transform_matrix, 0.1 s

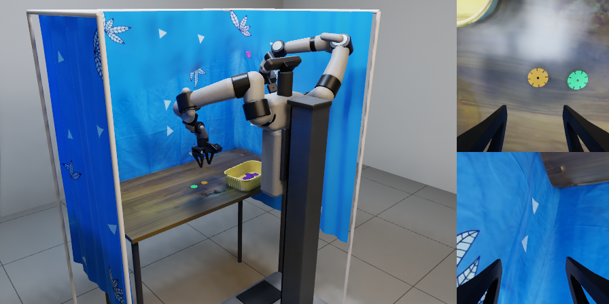R 362 -245 438, 49 -39 -78, 35 91 -24, 59. L 396 97 102, -10 -1 -99, -15 99 0, 52. Camera -1081 1152 824, 73 -59 -34, -63 -78 0
right matrix: -0.799 0.349 0.489 0.362 0.154 0.906 -0.395 -0.245 -0.581 -0.240 -0.778 0.438; gripper: 0.059
left matrix: -0.983 -0.153 -0.101 0.396 -0.152 0.988 -0.013 0.097 0.102 0.003 -0.995 0.102; gripper: 0.052

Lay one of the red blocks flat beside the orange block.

right matrix: -0.799 0.349 0.489 0.362 0.153 0.906 -0.395 -0.245 -0.581 -0.241 -0.778 0.438; gripper: 0.060
left matrix: -0.987 -0.144 -0.067 0.375 -0.144 0.990 -0.003 0.061 0.067 0.007 -0.998 0.095; gripper: 0.054
